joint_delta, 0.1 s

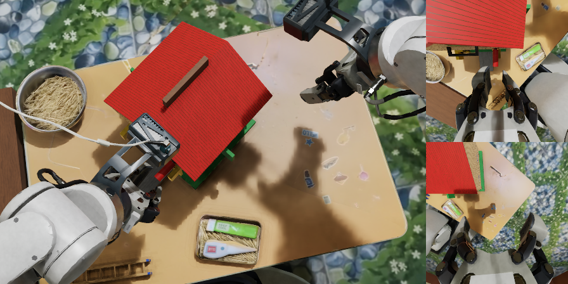R joints 8 -25 -11 -115 1 10 65, 430 -200 232, 32 27 -91, 65 -76 0, 112. L joints 59 -40 -30 -131 39 17 -65, 314 83 151, 32 -38 -87, -77 -64 0, 23. Camera 164 8 949, 25 -4 -97, -14 -99 0

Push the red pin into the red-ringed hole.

L506512497489496499504501
